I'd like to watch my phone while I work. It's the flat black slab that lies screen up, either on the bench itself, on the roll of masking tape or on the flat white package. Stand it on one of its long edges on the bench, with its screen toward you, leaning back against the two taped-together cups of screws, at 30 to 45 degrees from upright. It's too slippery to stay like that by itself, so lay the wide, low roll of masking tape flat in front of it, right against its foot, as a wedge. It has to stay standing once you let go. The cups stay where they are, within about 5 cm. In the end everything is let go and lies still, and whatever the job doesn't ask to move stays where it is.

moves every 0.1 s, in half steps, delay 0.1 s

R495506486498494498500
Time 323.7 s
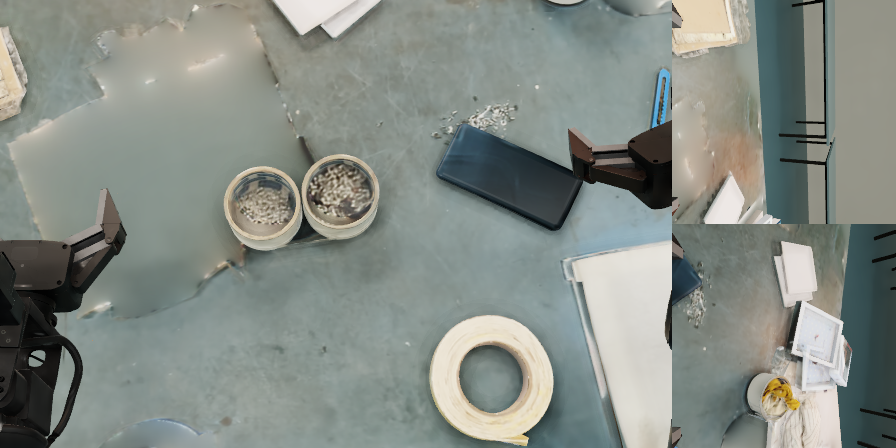C576 R567693330468560574592502539107e577687217 L431687312501523597600500499107e437688175

R491512472496488496500
R486520455492480492492
R483524445493474490492
R481528435491472488486
R482534429489470487491
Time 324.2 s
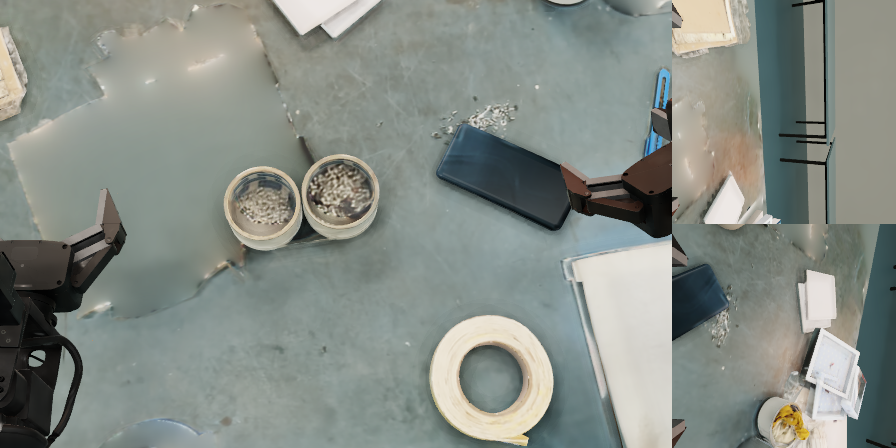C576 R564696321461565565585499552099e583685211 L431687312501523597600500499107e437688175

R485526445492476492495
R487526445492478492492
R481528437491474490493e550472464
R486522451493478490495e541476474
R489524449493478490493
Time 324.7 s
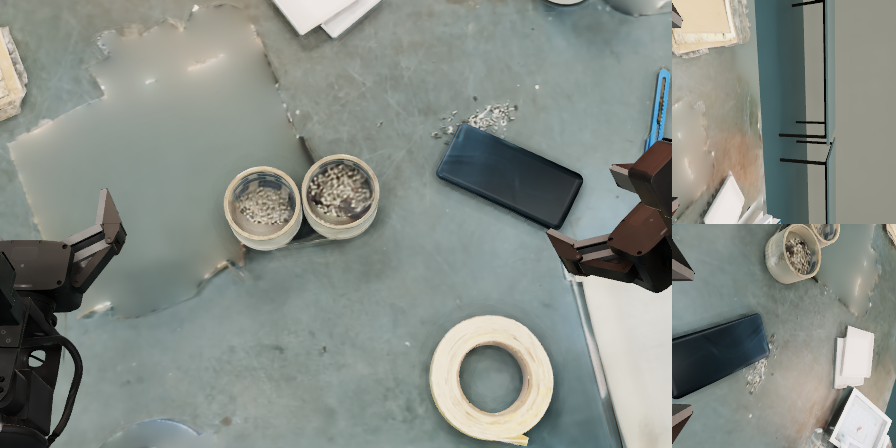C576 R560702307453573551571497570086e594680202 L431687312501523597600500499107e437688175

R481526439491474490494
R486520455492482494495
R488518459494482494493
R485522447492476492494
R483526439491474490492
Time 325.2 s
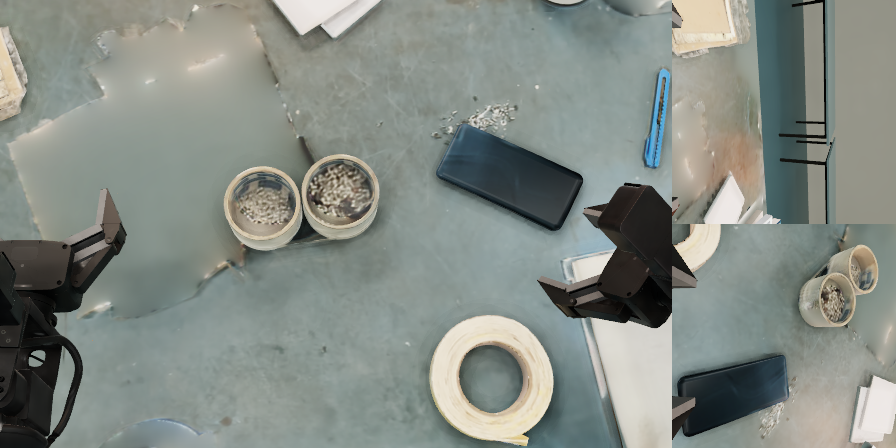C576 R556707295451579537556496583077e601675197 L431687312501523597600500499107e437688175

R485524443493476490495
R490516465494486494500
R492514470494488496495
R492512470496486496495
R493512474496490496500
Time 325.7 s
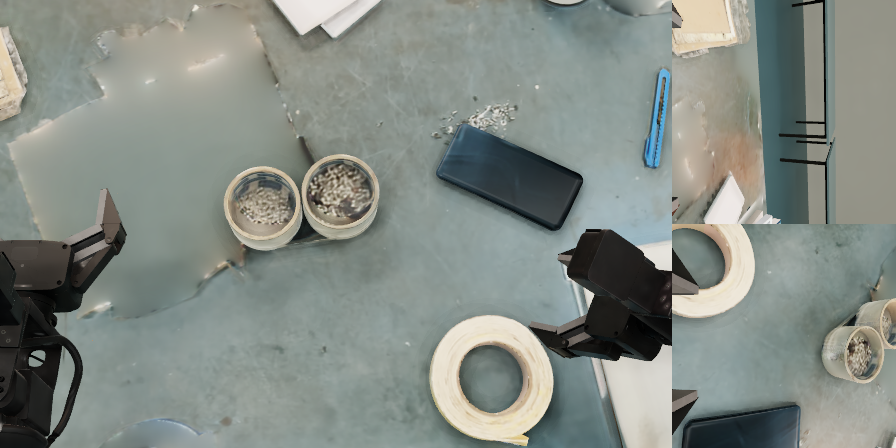C576 R553712285451583525542498591069e607670194 L431687312501523597600500499107e437688175

R493510476496492496500
R493508478496490496500
R493508478496490496500
R497506486498494498500
R497506488498496500495
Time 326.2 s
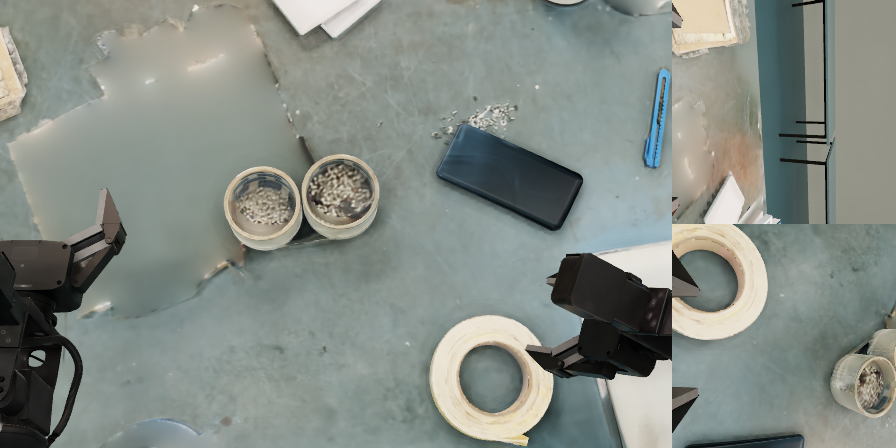C576 R552714280452586519535499594067e609668193 L431687312501523597600500499107e437688175

R497506488498494498495
R497506486498494498500
R497506486498494498500
R497506486498494498500
R496504492
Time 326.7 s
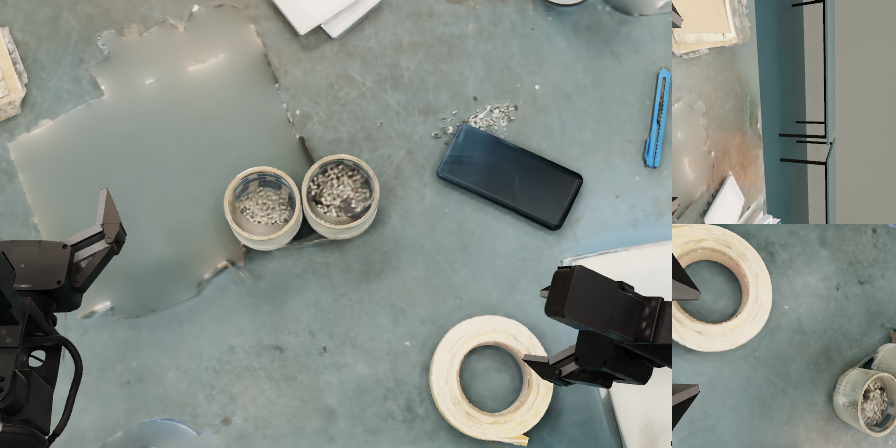C576 R551715277452586516531500595062e610667193 L431687312501523597600500499107e437688175

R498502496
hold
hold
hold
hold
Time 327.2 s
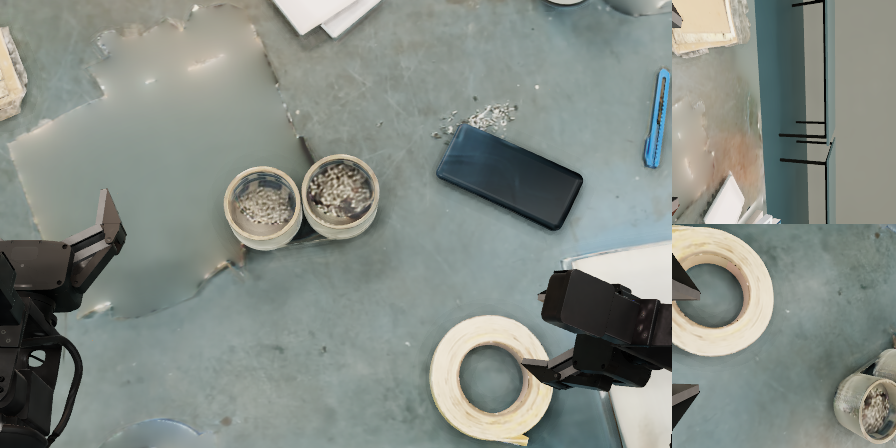C576 R551715276452587515530500595062e611666193 L431687312501523597600500499107e437688175

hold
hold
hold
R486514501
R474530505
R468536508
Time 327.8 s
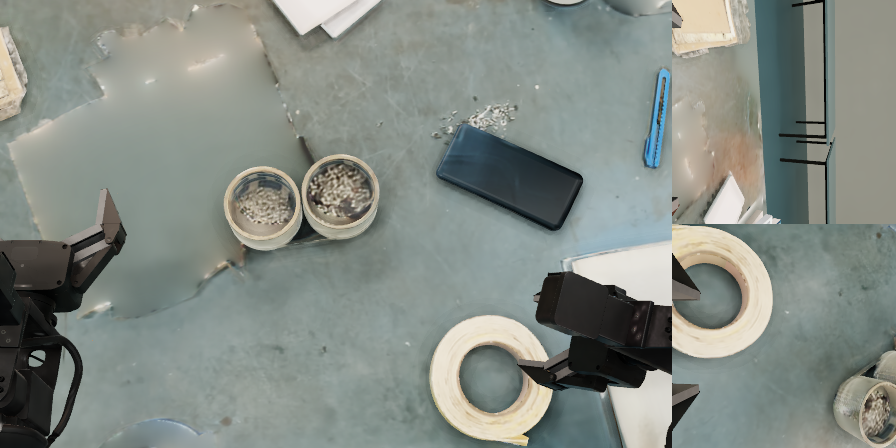C576 R549717276453587515529500596062e610667194 L431687312501523597600500499107e437688175

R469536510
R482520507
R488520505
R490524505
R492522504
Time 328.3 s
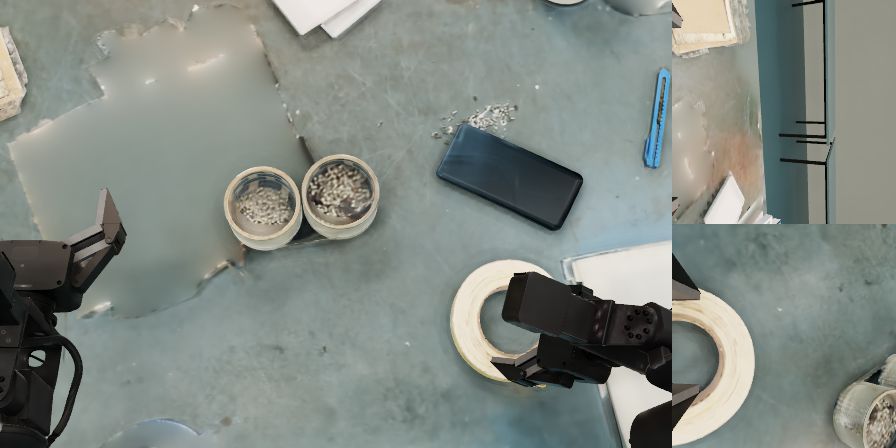C576 R544724278452587515529500596062e608670196 L431687312501523597600500499107e437688175

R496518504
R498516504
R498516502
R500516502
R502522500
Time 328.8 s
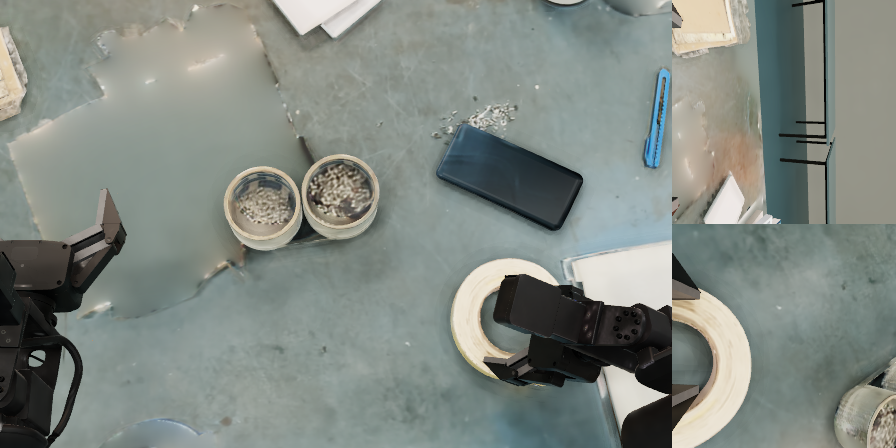C576 R543727278452586515529499596064e606671196 L431687312501523597600500499107e437688175

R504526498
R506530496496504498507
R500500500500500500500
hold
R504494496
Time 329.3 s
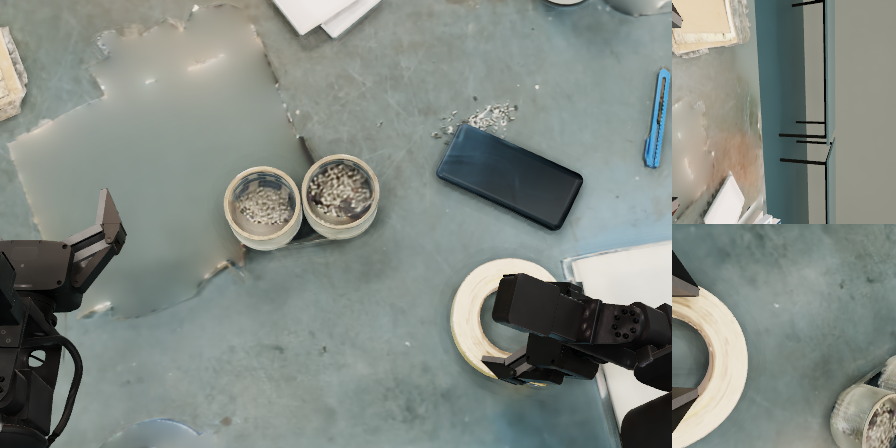C576 R542727279451586516528498596066e606671196 L431687312501523597600500499107e437688175

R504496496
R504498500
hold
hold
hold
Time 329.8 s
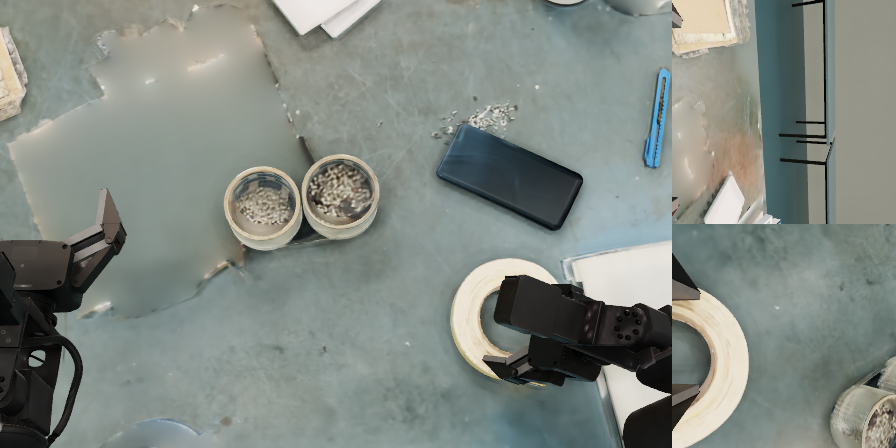C576 R542726279451586516528498596063e607671196 L431687312501523597600500499107e437688175

hold
hold
hold
hold
hold
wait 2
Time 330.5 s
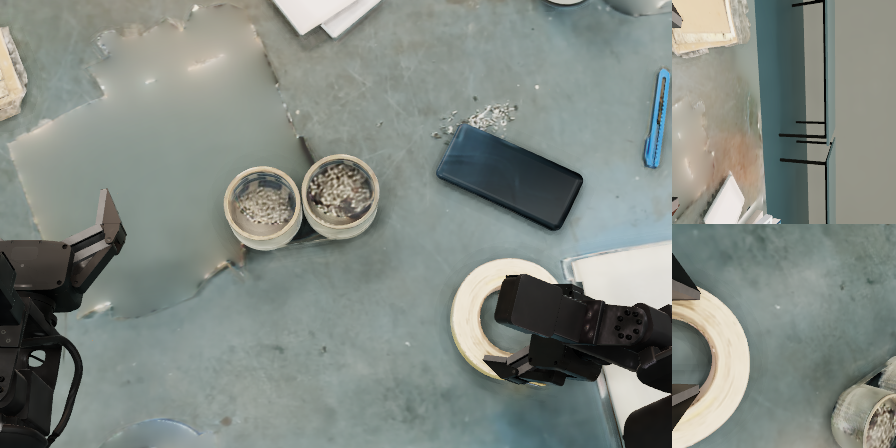C576 R543726279451586516528498596063e607671196 L431687312501523597600500499107e437688175

hold
hold
hold
hold
hold
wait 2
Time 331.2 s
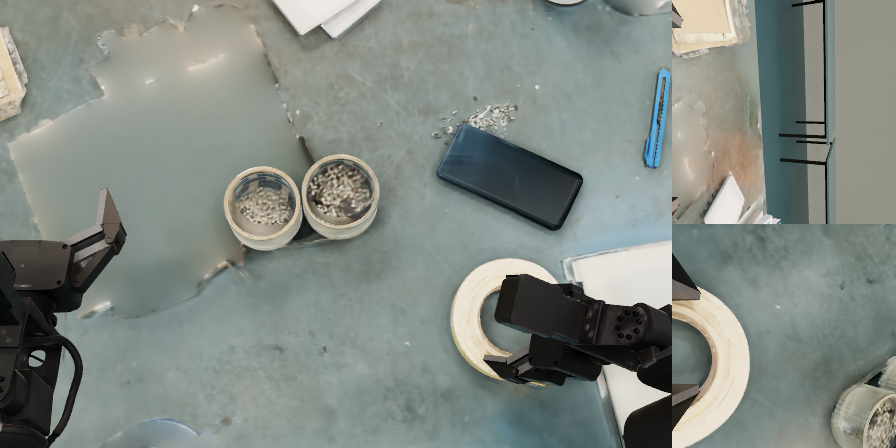C576 R543726279451586516528498596063e607671196 L431687312501523597600500499107e437688175

hold
hold
hold
R502478506500500502514
R505456514
R514462537504502504496
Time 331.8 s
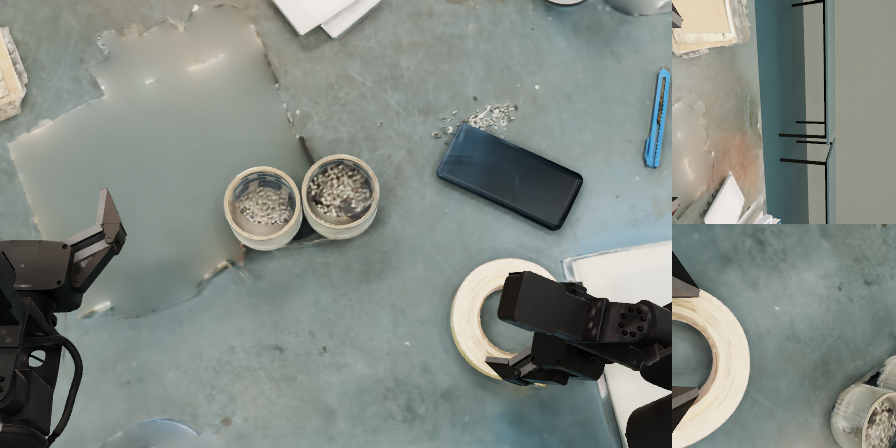C576 R543724279451586515528500596070e607671197 L431687312501523597600500499107e437688175

R519482551504502506489
R523494553502504506490
R521494553502504506500
R518504545500502506500
R516512539
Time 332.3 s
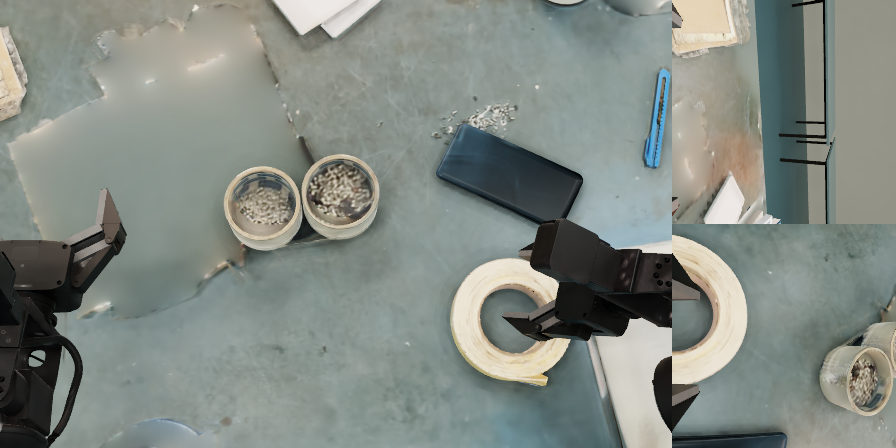C576 R548720290447583517530500595063e607672203 L431687312501523597600500499107e437688175

R509524522502502502500
R502528508
R498524498
R496522496
R496520496
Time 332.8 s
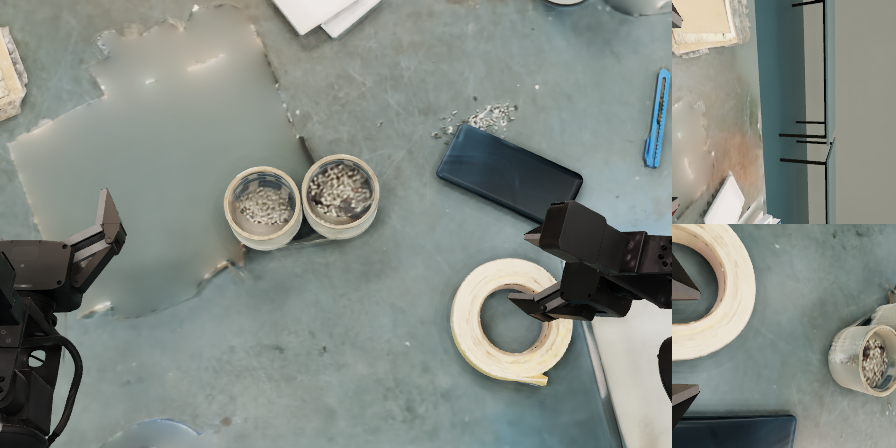C576 R550725295446582518531499595063e606673205 L431687312501523597600500499107e437688175

R496518496
R498514498
R496514496
R496514498
R496516498
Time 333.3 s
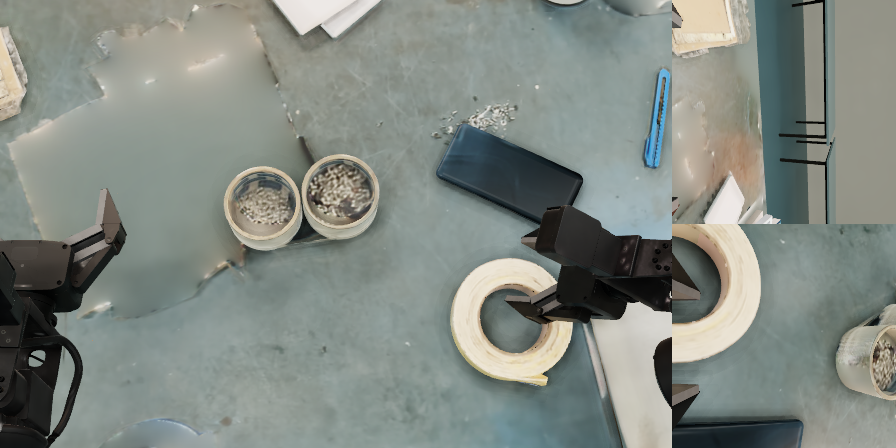C576 R550729295446582518531500595063e605674205 L431687312501523597600500499107e437688175

R498512498
R498506498500500502489
R496502498500500500489
R498502498500500500460
R496502498500500500460
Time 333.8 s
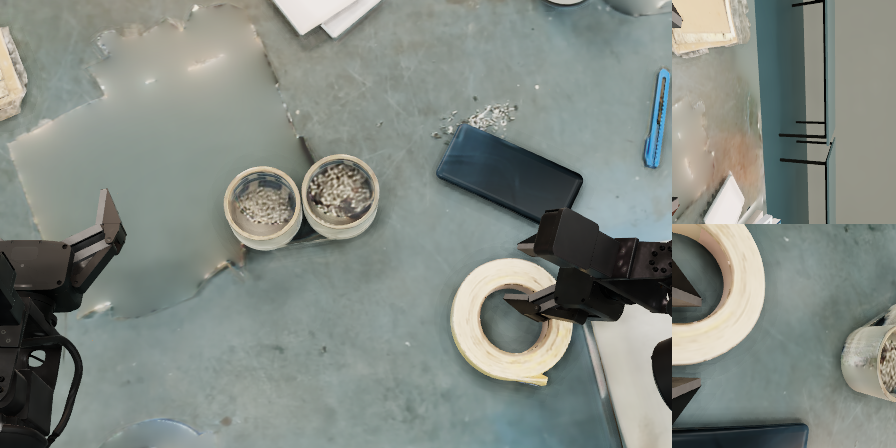C576 R550730294446582518531500595048e605674204 L431687312501523597600500499107e437688175

R496500500500500500460
R498502500500500500465
R498502498500500500465
R498500498500500500465
hold
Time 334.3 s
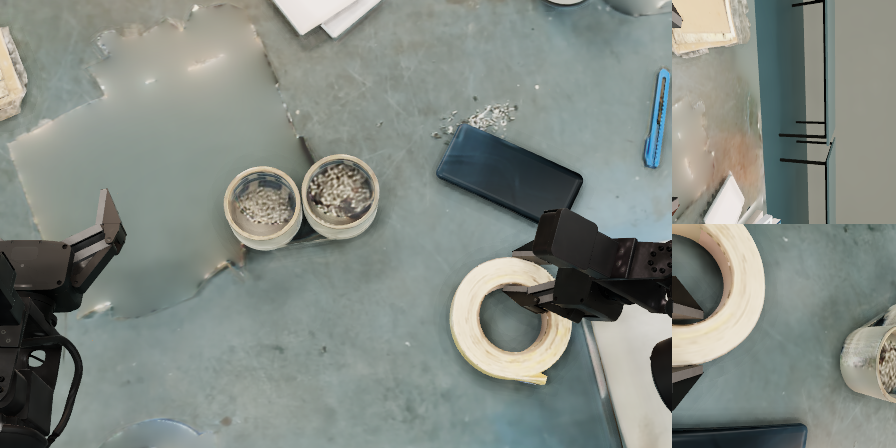C576 R550730295446582518531500595035e604674204 L431687312501523597600500499107e437688175

hold
R490472497500502500490
R482442497500504500490
R454448496502510502490
R438470495502518500490
R434484491500514502490
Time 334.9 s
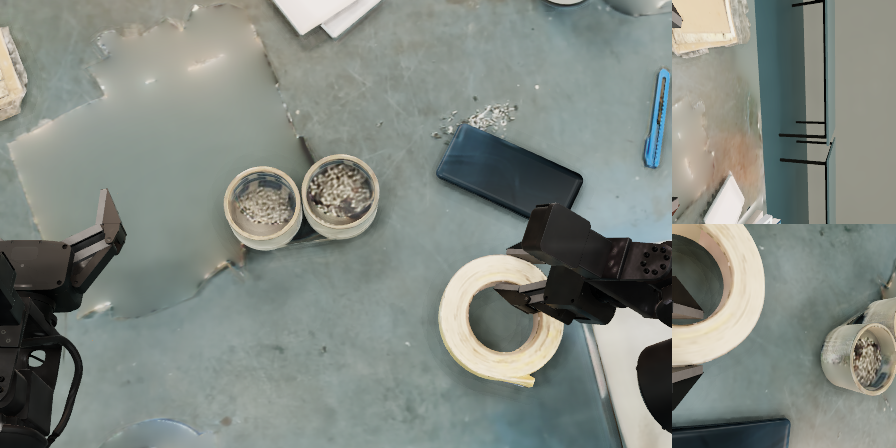C576 R544724293448583521538500593035e603675204 L431687312501523597600500499107e437688175

R434486493502514502490
R432492493502518502490
R438492491502512504490
R440492493502512502490
R434494493502518500490
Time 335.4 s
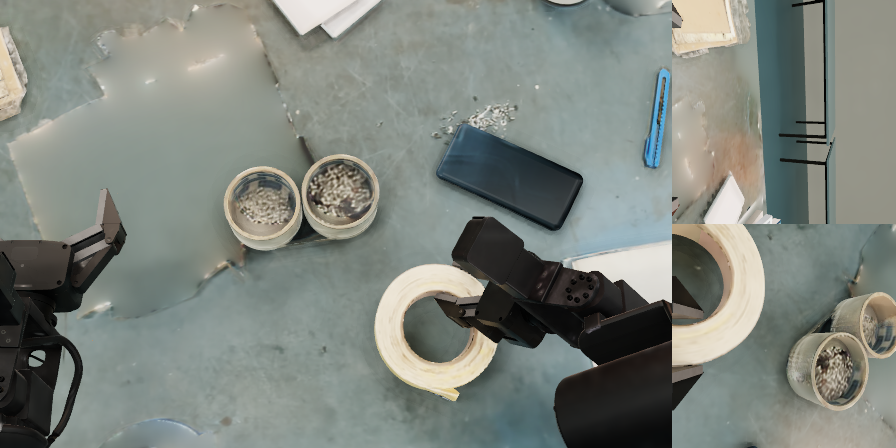C576 R530723291451582529551500586035e592682204 L431687312501523597600500499107e437688175

R444492493500510502490
R448492493500508502490
R446492497502516500490
R428492488500516504490
R432492491500514504490
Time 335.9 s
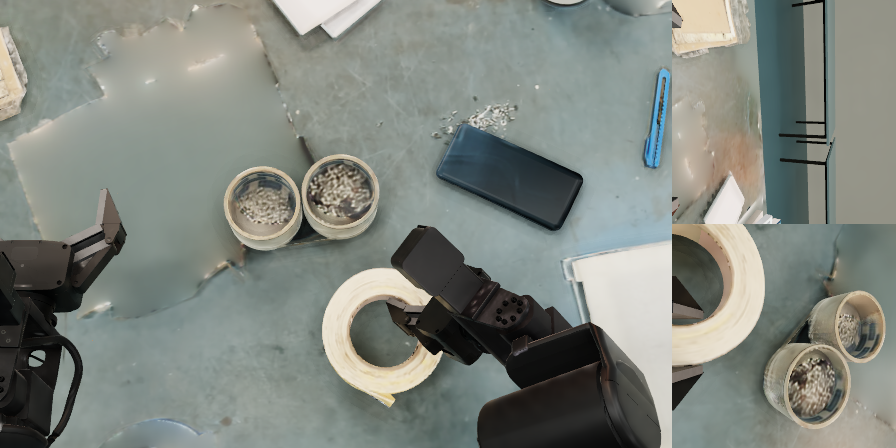C576 R516722288456583535563500578035e579687205 L431687312501523597600500499107e437688175

R440494493502514502490
R446496493502514500490e429508486
R466498494500508500490
R468504490498504502490
R474506495500508500490
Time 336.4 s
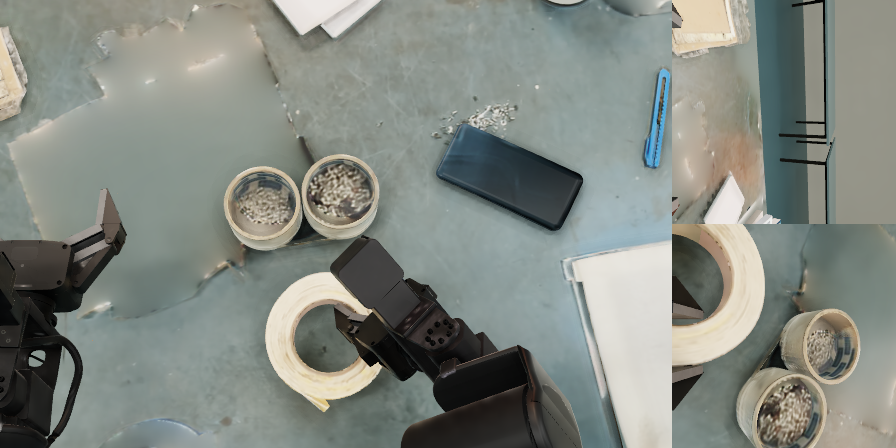C576 R504721287460582541571500571035e564689203 L431687312501523597600500499107e437688175

R474504493498506502490
R482510495
R492514500500504500490
R494516500
R496512498
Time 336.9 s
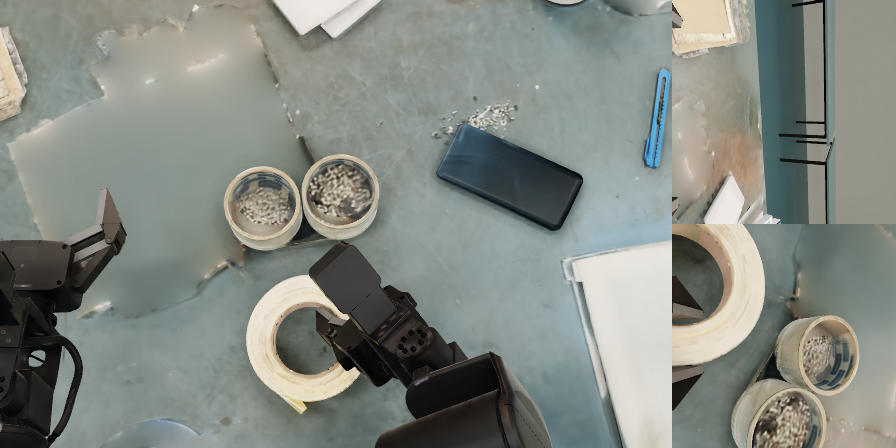C576 R499724286461582542574500568035e558689200 L431687312501523597600500499107e437688175

R500512500
R500512500
R502514500
R502512500
R502508502
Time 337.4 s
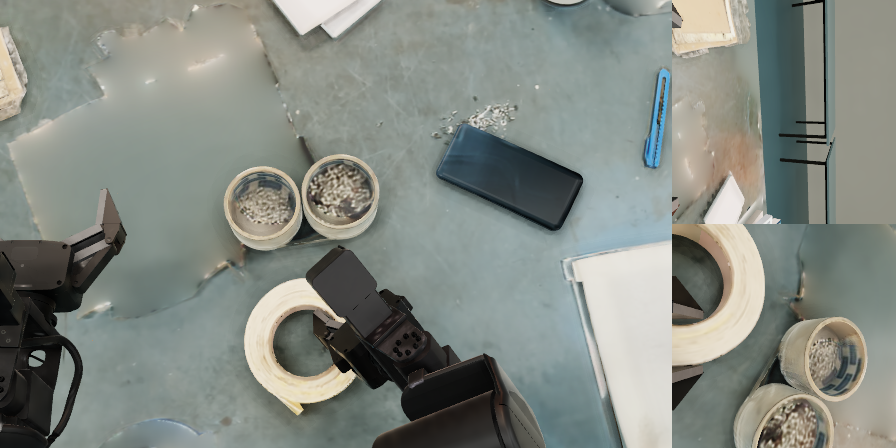C576 R499726286461582542574500567035e557689198 L431687312501523597600500499107e437688175

hold
hold
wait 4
R502504500
R502510502
R502512500
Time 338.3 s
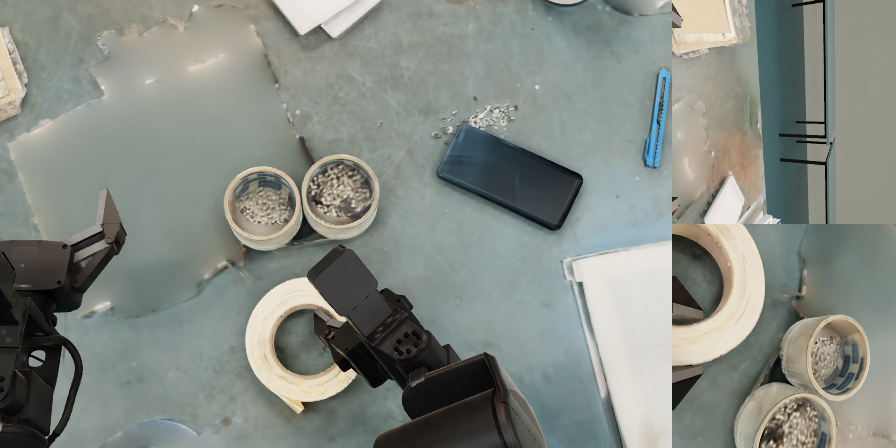C576 R499728286461582542574500567035e557688197 L431687312501523597600500499107e437688175

R502512498
R500512498
R500510498e514502507
R502504498e515502511
R506500502500500498523
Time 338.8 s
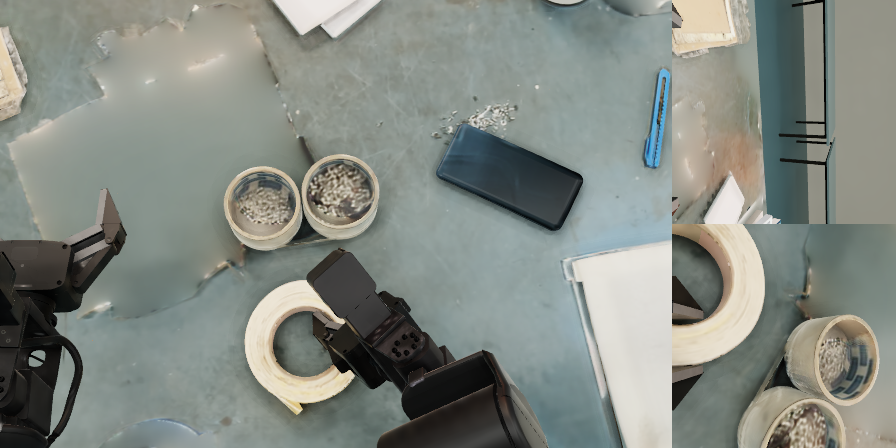C576 R499730286461582542574501567035e557688197 L431687312501523597600500499107e437688175

R504500502500500498523
R502500500500500500520
R500500500500500500506
hold
hold
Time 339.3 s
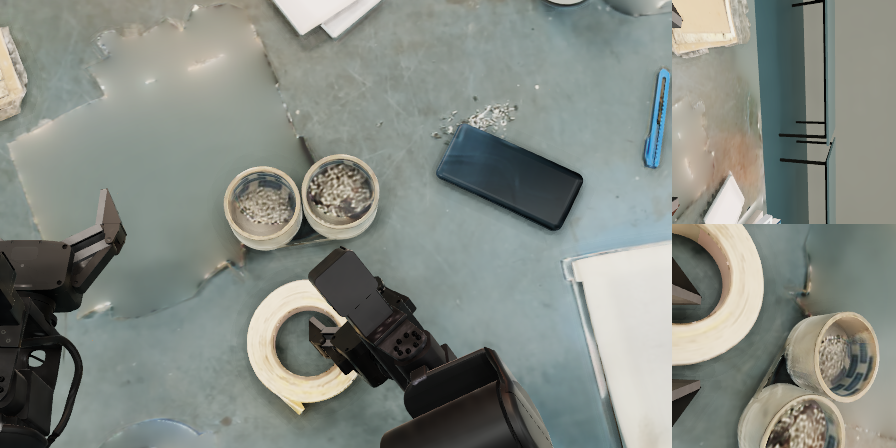C576 R499730286461582542574500567057e558689198 L431687312501523597600500499107e437688175

R500470498
R500440500
R523428521502494500500
R548438534502490500500
R562468537502490498510
R564492537500490496510
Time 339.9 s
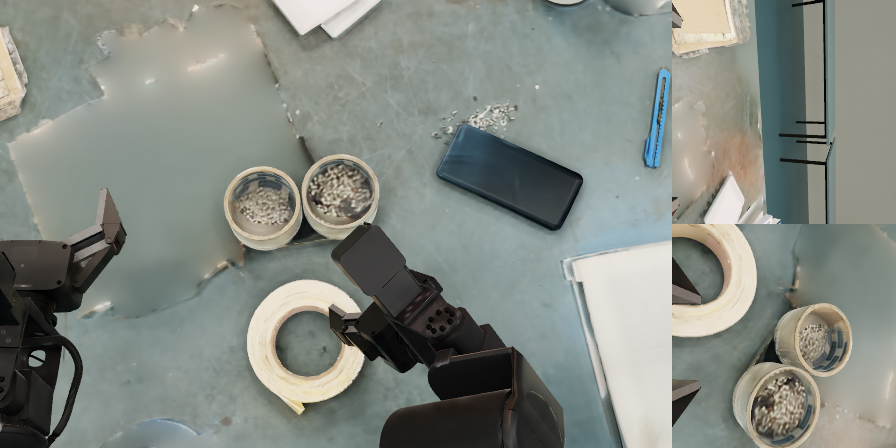C576 R506718289460583539571501571058e562689206 L431687312501523597600500499107e437688175

R566498537500492496507
R564496539502492496507e541494516
R566498537500492498505e537494512
R559502531498494498500
R563502531500494496506
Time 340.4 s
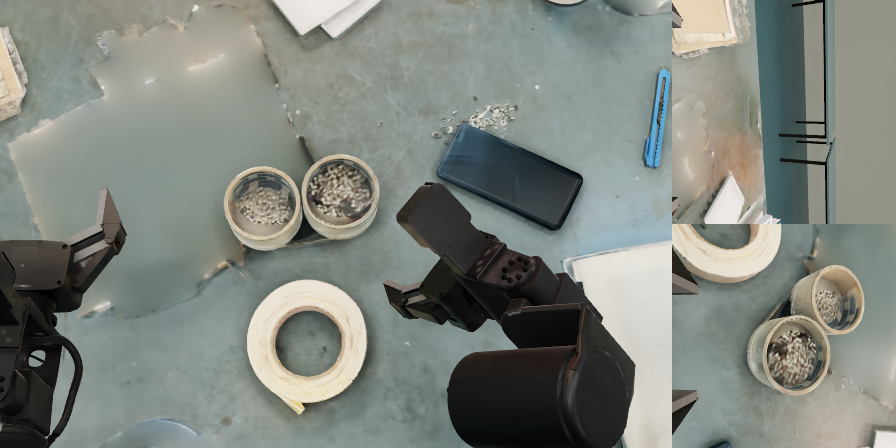C576 R521717297458584535564501577070e573688212 L431687312501523597600500499107e437688175

R564498533500490496505
R555500529500494498500
R555498531500494498505e522492509
R559500531498492498505
R547500524
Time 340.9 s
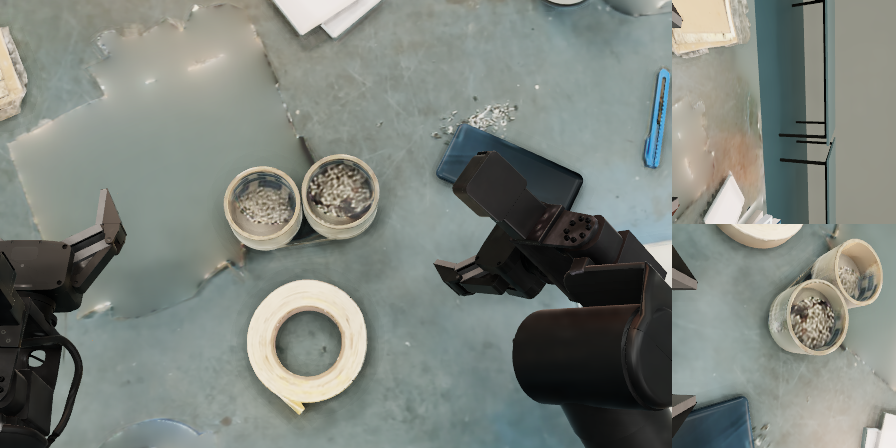C576 R534718303456585530558501582077e582686215 L431687312501523597600500499107e437688175

R545498524500496498505
R551498527500490498500
R566498533500494496506
R561498531500494498500
R553498529500494498505
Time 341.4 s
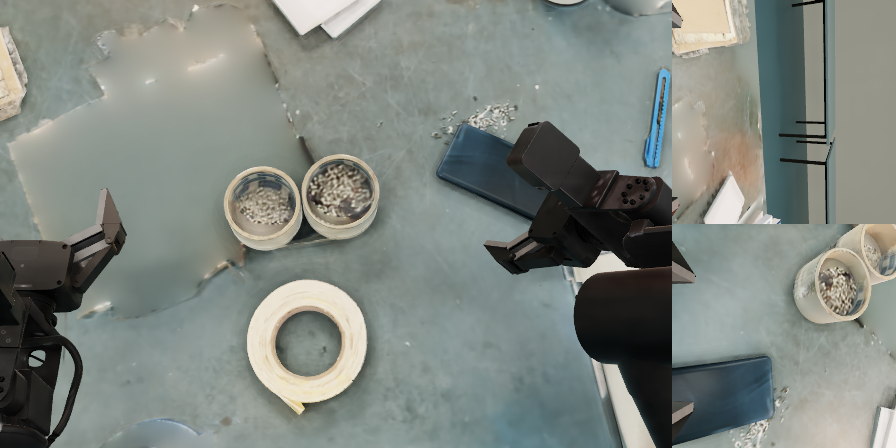C576 R547718310456586527552500585085e589683218 L431687312501523597600500499107e437688175

R553498529500494498500
R545498526500494498505
R541498522498496498500
R525498515
R521498513500498500500
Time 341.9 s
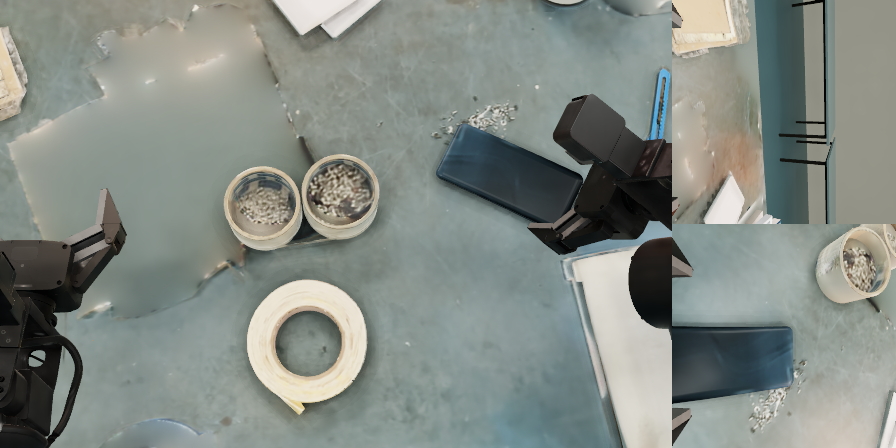C576 R557718315456586524548500588091e594680221 L431687312501523597600500499107e437688175

R517498511500496500500
R519498511
R512498507
R510498506
R510498506500498500500
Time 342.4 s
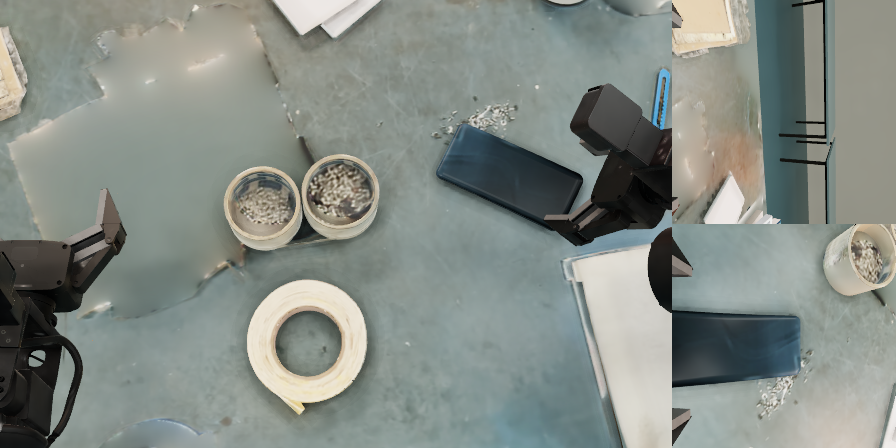C576 R561718317456587523546501589091e596679223 L431687312501523597600500499107e437688175

R514498509
R514498509500498500500
R512498507
R508498504
R502498502
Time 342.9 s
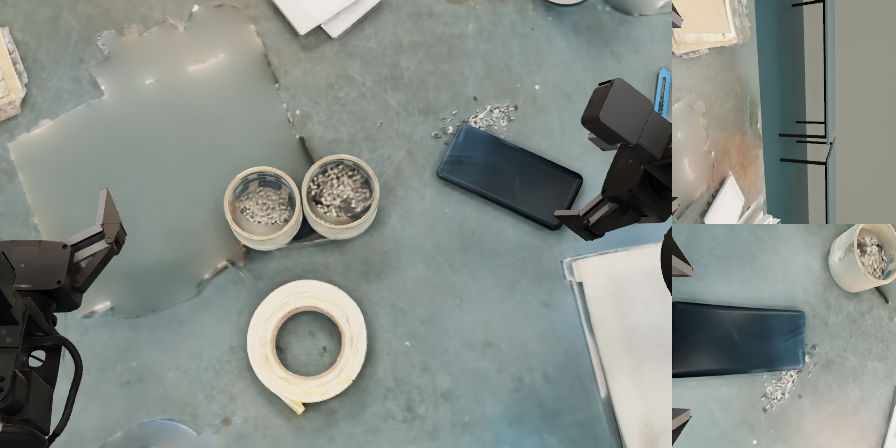C576 R564718318455587522545501589091e597678224 L431687312501523597600500499107e437688175

hold
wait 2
R494516504
R488534505
R482542503
R482540501
